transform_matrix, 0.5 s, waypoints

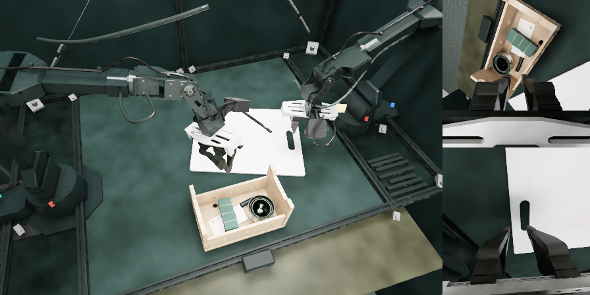R -22 -253 60, -1 3 -100, 36 93 3, 32. L -141 36 174, -35 -24 -91, 81 41 -42, 19. Camera -461 150 705, 56 -19 -81, -31 -95 1
right matrix: -0.931 0.365 -0.006 -0.022 0.364 0.931 0.035 -0.253 0.018 0.030 -0.999 0.060; gripper: 0.032
left matrix: -0.475 0.808 -0.348 -0.141 0.878 0.413 -0.241 0.036 -0.051 -0.420 -0.906 0.174; gripper: 0.019

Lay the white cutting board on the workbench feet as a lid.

right matrix: -0.934 0.358 0.003 -0.021 0.358 0.934 0.004 -0.256 -0.001 0.005 -1.000 0.052; gripper: 0.033
left matrix: -0.637 0.627 -0.448 -0.091 0.770 0.508 -0.385 0.082 -0.014 -0.591 -0.807 0.184; gripper: 0.025
